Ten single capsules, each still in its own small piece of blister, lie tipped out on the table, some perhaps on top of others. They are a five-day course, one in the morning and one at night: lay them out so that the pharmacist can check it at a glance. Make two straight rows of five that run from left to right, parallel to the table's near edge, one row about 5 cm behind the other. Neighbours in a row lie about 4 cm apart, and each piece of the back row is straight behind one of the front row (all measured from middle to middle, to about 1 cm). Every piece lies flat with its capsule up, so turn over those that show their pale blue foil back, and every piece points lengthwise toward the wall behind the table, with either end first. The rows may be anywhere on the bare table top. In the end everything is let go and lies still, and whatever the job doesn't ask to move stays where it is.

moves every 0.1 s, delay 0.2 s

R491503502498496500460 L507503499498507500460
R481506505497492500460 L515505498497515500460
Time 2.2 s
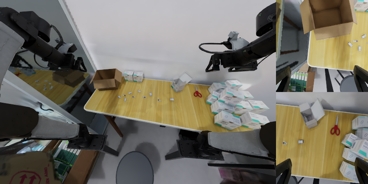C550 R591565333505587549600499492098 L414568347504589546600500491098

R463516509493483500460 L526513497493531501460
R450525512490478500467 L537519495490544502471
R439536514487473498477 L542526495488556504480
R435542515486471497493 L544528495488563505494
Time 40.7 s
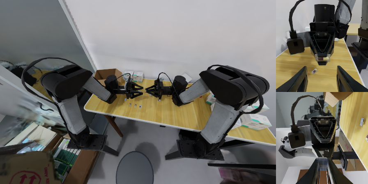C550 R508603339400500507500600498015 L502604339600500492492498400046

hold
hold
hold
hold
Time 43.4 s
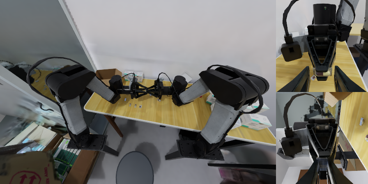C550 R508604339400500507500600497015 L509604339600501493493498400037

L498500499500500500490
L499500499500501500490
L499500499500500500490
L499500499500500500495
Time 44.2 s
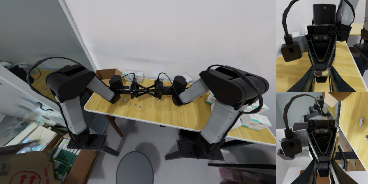C550 R508604339400501508500600496029 L509604339600501493493499400025

R521500500499508497500 L478500500498494504500
R526502502497515493500 L474497500499489507500
R524505507497521487500 L473497497500484512500
R521511515496525481500 L473504498500481516500
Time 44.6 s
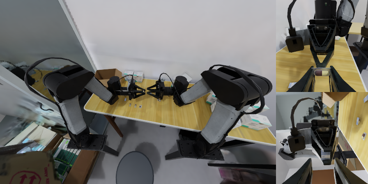C550 R511605339401502510502600494036 L505606338600504496496495400025

R518525521494525474500 L472517498500479523500
R516536523492524468500 L470528497500479528500
R513540525492518462500 L470536494500482535500
R511539522492513457500 L469542490500486540500
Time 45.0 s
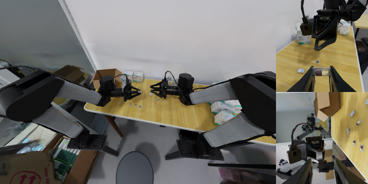C550 R516604343407518531516598491036 L497603336598517513513499401025

R510540518491506453500 L469548486499492547500
R512543514489501450500 L468546486499497552500
R514549509487496450500 L467543485498504557500
R517551503485492450500 L465543482496510560500
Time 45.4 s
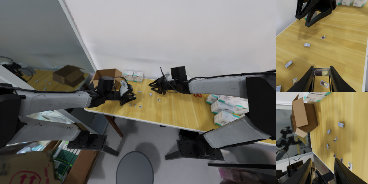C550 R516609353423551540548586484036 L490612332584549525524509403025

R518547498485488452500 L464546480493515562500
R518541496485485453500 L462547478490519562500
R518537493485482456500 L463540479489519555500
R518535491484481458500 L466531482489519547500
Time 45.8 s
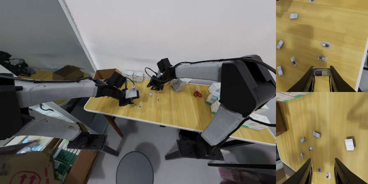C550 R515620360450582527581555482036 L485623329549586517505517402025

R520532487485481462500 L471526486490513534500
R521528485485482465500 L476526489490509525500
R521521483487485472500 L482522491493505516500
R520516485489488477500 L489517494496503509500
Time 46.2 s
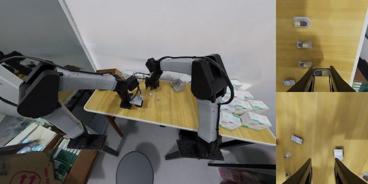C550 R515629363478597511597522494036 L479634326510599504483506402025

R518510485491492484500 L495508497498502504500
R515505487493495488500 L497503497499501503500
R512503488495497492500 L496503496498500503500
R509502491496498494500 L496503495498500503500
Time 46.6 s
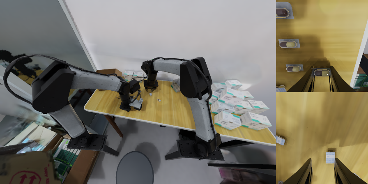C550 R517633362495600501600505504036 L477639325502600501480501402025

R508503492497499495500 L496503495498500503500
R507503492497499495500 L496503495498500503500
R505502493498499496500 L496503496498500503500
R504502495498499497500 L496502496498500502500
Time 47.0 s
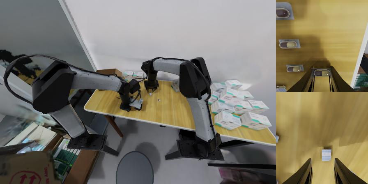C550 R519633361498600500600502505036 L477639325502600501479501402025

R502502497 L496500497
R502502499 L497499498
L498499499
hold
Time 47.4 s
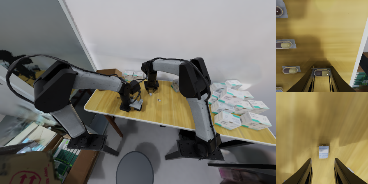C550 R520634359501600498600499506036 L476640324500600500479500402025

hold
hold
hold
R499504503500502501500 L501500500500500500517
R499508506 L501500500500500500517
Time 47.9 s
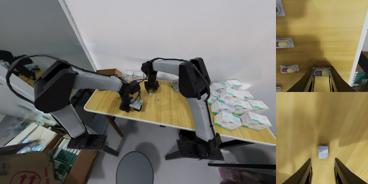C550 R520634359501600498600499506036 L476640324499600499479499402025

R499512506 L502493501500500500512
R499515505 L503485502
R500512504502502502500 L503477503
R501511501501502501500 L505469504
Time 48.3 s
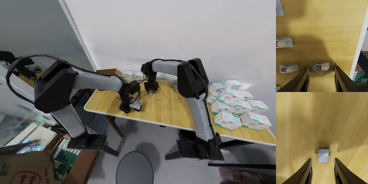C550 R520636359502600497600499506036 L475639324498600498479498402041

R502509499 L504475503
R501504501 L502481502
R501504501 L501489501
R502504500 L502491502
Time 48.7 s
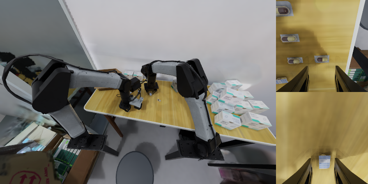C550 R519639360501600498600499506036 L476634324498600498479497402041

R502504500 L504491503502500498500
R502504500 L505491504502500497500
R502503499 L505492504502500497500
R501502499 L504494503502500498500
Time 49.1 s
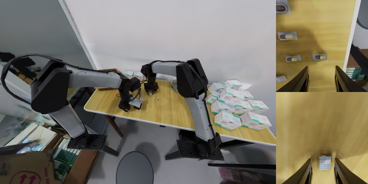C550 R519639360501600498600499506036 L475633324497600497479497402041

L502497501
hold
hold
hold
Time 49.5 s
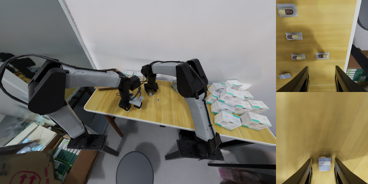C550 R519640360501600498600499505036 L476631325499600499479499402041

R500500499500500501494 L500500501500500500506
R500500499500500501494 L500500501500500500506
R500499500500500501488
R500498500500500500488
R501498500500500500488
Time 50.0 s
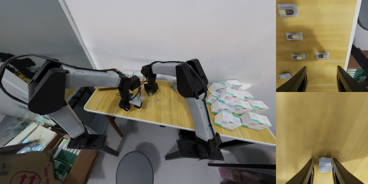C550 R519640359501600498600500505029 L476631325499600499479499402046

R501498500500500500489
R501485500500500500491
R501472500500500500492
R500457499504504506495
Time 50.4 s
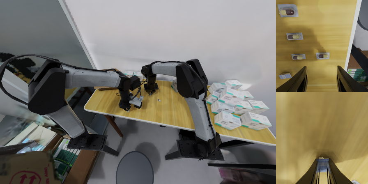C550 R519640359500600498600500505015 L476631325499600499479499402046

R498445501508508512495
R498445497511514521504 L501491500502497495500
R495450497514518528500 L501480500503495490500
R492464496514519533500 L504471502507489479500
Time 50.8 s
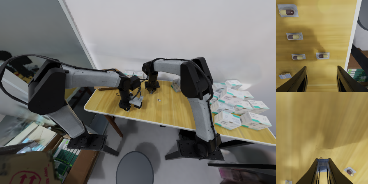C550 R520632358496600500600504501015 L476631325499600499479499402046

R485473500515519537500 L505470502508483469500
R480479504516517540500 L510478506508478458500
R478480506518516543500 L519484512508477449500
R476473507518513547500 L530486519507479442500
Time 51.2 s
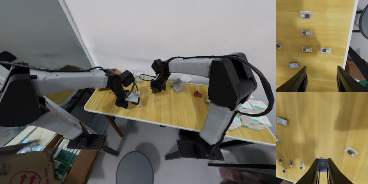C550 R523625350472595511594529482015 L475622325519598508489511401046

R474464507519511550500 L538481525506482437500
R472453508519507552500 L545470529504489437500
R472446505519503553500 L547458530504495438500
R472441503518496551500 L549449529503504442500
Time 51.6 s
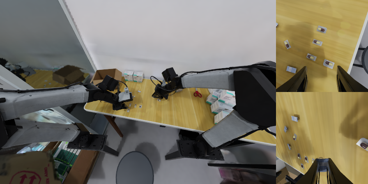C550 R522627344443578526572563470015 L477623327558579521519512403046

R474439499517491549500 L546449524502510446500
R474437496517484544500 L542451518502517453500
R475441492517480541500 L538452511504521458500
R476449490516476533500 L534454505507523465500
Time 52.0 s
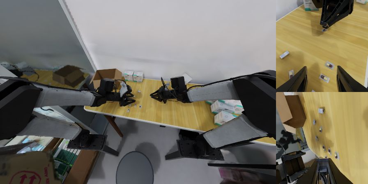C550 R517620342417544533536589473015 L489618336588543522526496403046

R478453488517475528500 L531454503511524469500
R481457490518478521500 L524458499512521476500
R484460493519481516500 L518468494511518482500
R489466496517487511500 L510478491509512488500
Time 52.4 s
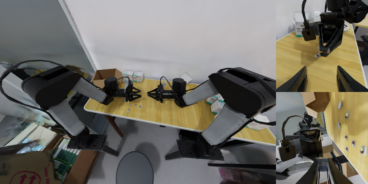C550 R511613340403515519511598481015 L500611340599514505506490401046

R493473498514492508500 L504487492506508492500
R496481498511495505500 L502493492503505495500
R496486499509496504500 L501496494502504497500
R497488500508497503500 L501498495502503498500
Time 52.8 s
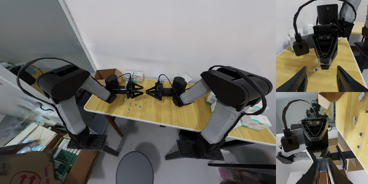C550 R508607339401504511503599490015 L503604340600503496496497400046

R497489501507498502500 L501499496501502498500
R497491501506498502500 L501500497
R498493501505499501500 L501500498
R498496500503499501500
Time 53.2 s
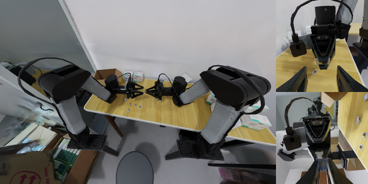C550 R508605339400502509501600494015 L503604339600501493493498400046

hold
hold
hold
L499502500
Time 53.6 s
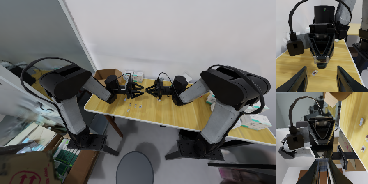C550 R508603339400500508500600498015 L503603339600500493493499400046

L499502500
L499502500
L499502500
L508502500
L517502500
L519501500
L516499503
L508498507501497500500
L504499508500497500500
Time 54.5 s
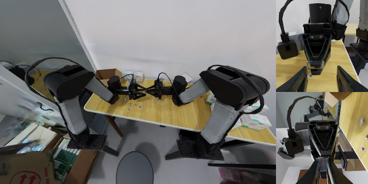C550 R508604339400500508500600498015 L508604336599500489489498401046

L503499508500497500500
L502499507
L502498506
L502498506
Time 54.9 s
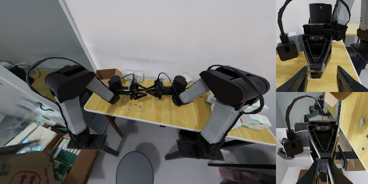C550 R508604339400500508500600498015 L508604336599500490490498401046

L502499505
L502499504
hold
hold
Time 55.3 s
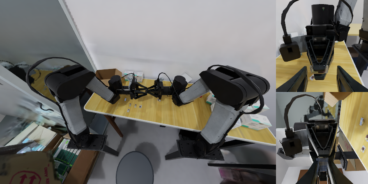C550 R508604339400501508500600497015 L509604338600500492492499400046

hold
hold
L499500499500500500495
L498500499500500500495
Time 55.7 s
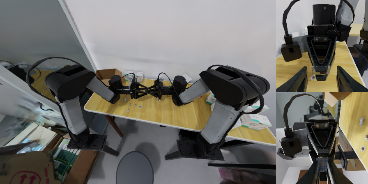C550 R508604339400501508500600497015 L509604338600500493493498400046

L498500499500500500490
L498500499500500500490
L498500499500500500490
L498500499500500500490
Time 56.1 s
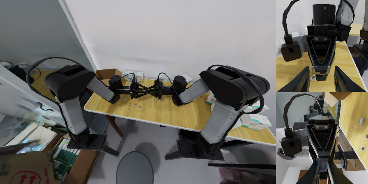C550 R508604339400501508500600497015 L509604338600500493493498400037

L498500499500500500490
L498500499500500500490
L498500499500500500490
L499500498500500500495
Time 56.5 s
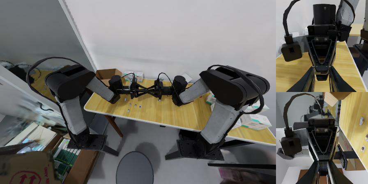C550 R508604339400501507500600497015 L509604338600500493493498400025

L499500498500501500495
L499500498500501500495
R500500500501500500514 L499500499501501500505
R500500500501500500514 L500500498
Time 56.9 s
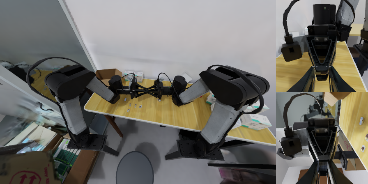C550 R507604339400501507500600497015 L509604338600500493493498400025

R508499500501501500510 L492499499500500501500
R516500500 L484499500
R524502500503509496500 L477500500499493505500
R530504499505516492500 L473499500498486509500
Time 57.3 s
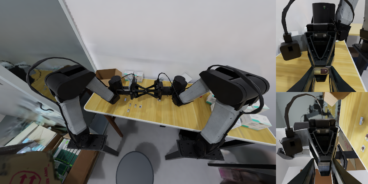C550 R508604339400501507500600497028 L508605338600501493493497400025

R531507500511522484500 L475503496498482516500
R531511505516526478500 L476511498498479521500
R531524510518525468500 L478525497499479530500
R532537511517523459500 L478539494498480537500
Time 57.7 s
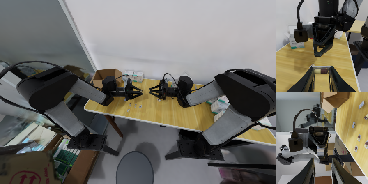C550 R515603338402507521508600503028 L500603335600509503503495400025

R532546511515515450500 L479548488499486545500
R531548509513508444500 L477552487499491551500
R528546507509496439500 L477551487500499558500
R528547501505487435500 L475549485500505562500
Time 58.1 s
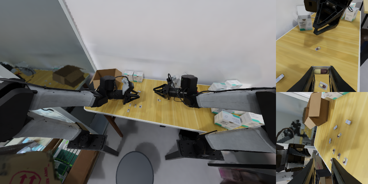C550 R523608342417533544544588516028 L496608331590538518520501402025

R528547497499478435500 L472550482498513566500
R529552491493472435500 L467555480496518569500
R529552485487466438500 L465551481495520564500
R530547482484462442500 L465541482494521557500
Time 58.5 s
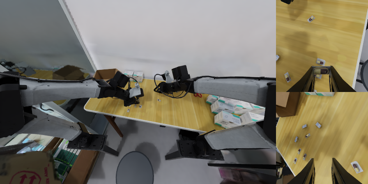C550 R526616348442571541582549530028 L495619327559580514508511401025

R528538480482463450500 L467535486494516544500
R527531479481465457500 L472531490494512534500
R524523478483472467500 L478526494496507522500
R522517480485478475500 L485521496498505513500
